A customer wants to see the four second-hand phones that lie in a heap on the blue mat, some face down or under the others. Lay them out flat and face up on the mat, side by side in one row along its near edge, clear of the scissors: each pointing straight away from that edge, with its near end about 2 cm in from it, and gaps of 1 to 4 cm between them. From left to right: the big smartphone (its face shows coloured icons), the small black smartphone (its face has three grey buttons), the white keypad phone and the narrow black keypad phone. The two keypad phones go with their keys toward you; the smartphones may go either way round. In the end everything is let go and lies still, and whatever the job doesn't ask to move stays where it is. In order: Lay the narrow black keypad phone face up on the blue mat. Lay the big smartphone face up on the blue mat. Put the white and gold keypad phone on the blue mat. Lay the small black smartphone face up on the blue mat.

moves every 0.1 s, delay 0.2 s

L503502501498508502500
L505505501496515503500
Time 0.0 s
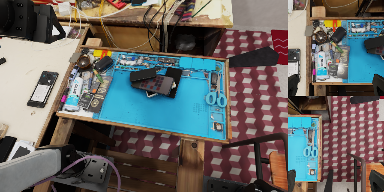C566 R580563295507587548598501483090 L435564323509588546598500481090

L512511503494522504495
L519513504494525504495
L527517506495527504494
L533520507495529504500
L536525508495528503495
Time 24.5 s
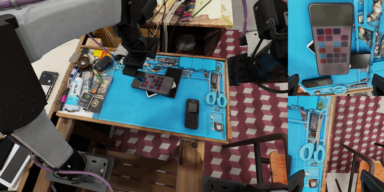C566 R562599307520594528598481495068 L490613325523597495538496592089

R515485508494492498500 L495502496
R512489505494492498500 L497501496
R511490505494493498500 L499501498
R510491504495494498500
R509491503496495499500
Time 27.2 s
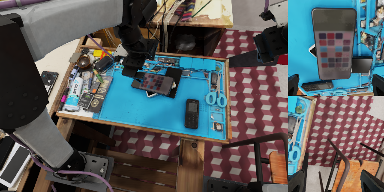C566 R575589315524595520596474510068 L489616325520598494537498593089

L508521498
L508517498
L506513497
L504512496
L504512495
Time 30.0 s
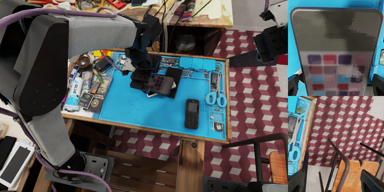C566 R575589315524595520596474510068 L493633324521598492537500593089

hold
hold
hold
L500500499500501500475
L500500500500501500475
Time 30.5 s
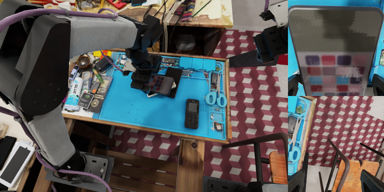C566 R575589316524595520596474510068 L493634324521597492537499593089

L500500500500501500486
L500500500500501500488
L500500500500500500488
L500500500500500500488
L500489500500502500490
L499478500501504500490
L497475498503512501490
L497473500506519501490
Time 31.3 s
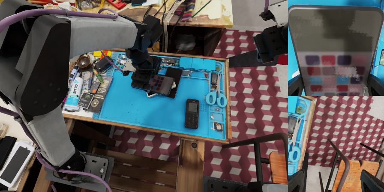C566 R575589316524595520596474510068 L493634323521597492538500593077

L493473500509525500490
L490472500511527500490
L485472499512529500490
L481474496512530501490
L476479492510530502490
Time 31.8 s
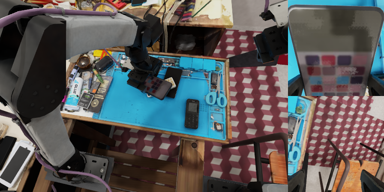C566 R575589316524595520596474510068 L491631321516598489558499581077

L474483492510530502490
L473485493510530502490
L472486494510530502490
L472487497510529501490
L472489498510529501490
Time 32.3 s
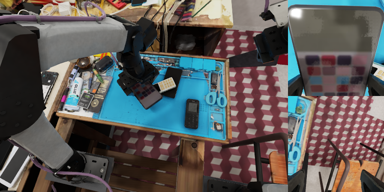C566 R575589316524595520596474510068 L484628315511599490584496555077

L475491499510530501490
L477494500511530502490
L480496502511531502490
L482498504510530502490
L486500508510530501490
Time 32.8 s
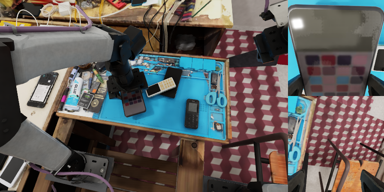C566 R575589316524595520596474510068 L474630310505599491597497522077

L489502510510530501490
L493503512509523500490
L496502513509515500490
L499501514508509499490
L499502513507505499490
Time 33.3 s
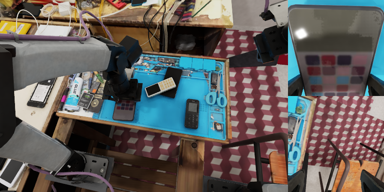C566 R575589316524595520596474510068 L470634307501600493599499489077

L499502512506503500490
L498503510505502500490
L498505510505501500490
L498504509504500500490
L498501509504500500490
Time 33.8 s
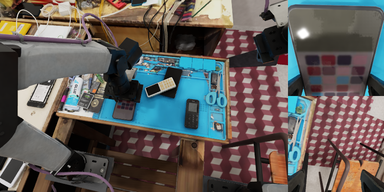C566 R575589316524595520596474510068 L470637308501600496598498482077

L498500509504500500490
L498500509504500500490
L498500508504500501490
L498500508504500501490
L498500508504500501490
L498500508504500501490
L498499508504500500490
L498495508503500500490
L498489508503499500490
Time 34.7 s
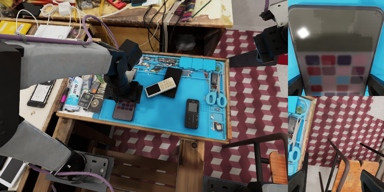C566 R575589316524595520596474510068 L470637308501600496598498482077

L499489509503499500490
L499488509
L500491508
L501493508
L501497507
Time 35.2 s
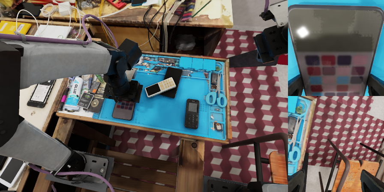C566 R575589316524595520596474510068 L469637309501600497598499481077

L501499507
L501499507
L500497506
L500497506
L500497505
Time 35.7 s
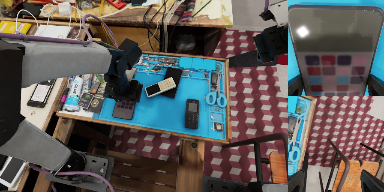C566 R575589316524595520596474510068 L470638310501600498598499481077

L500497506
L500497505
L500497505
L500497505
L501497504
L501497504
L502497503
L502497503
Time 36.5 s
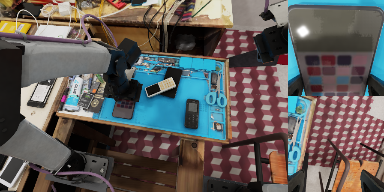C566 R575589316524595520596474510068 L469638311501600498598499482077

L501498501
hold
hold
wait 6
L500499499500500500514
L500499499500500500514
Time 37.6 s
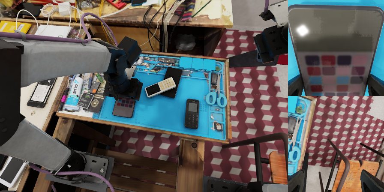C566 R575589316524595520596474510068 L470637312501600499598499482077

L501499499500500500511
hold
hold
hold
R497500500497492500500 L500486500501498499500
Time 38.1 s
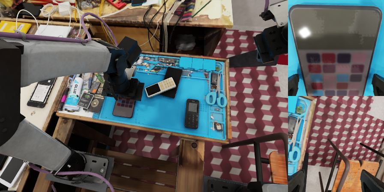C566 R575589316524595520596474510068 L469637312501600499598499482089

R494501500495485499500 L500472501502497499500
R489502500493481499500 L496460507503494498500
R485505499492480500500 L492457511504491498500
R482506499491480500500 L486460512503488498500
R483506498493485501500 L486476505501491500500
R480506498493485501500 L485478507500492500500
